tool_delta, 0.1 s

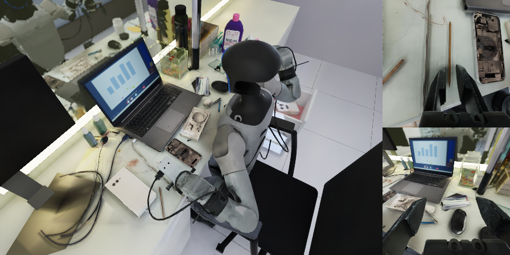R 174 535 764, -94 29 15, 17 5 98, 82. L -56 706 316, -30 79 53, 63 -26 73, 13. Camera 724, 0 80 60, 100 0 0

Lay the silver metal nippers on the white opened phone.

R500500500 L500500500500500500505
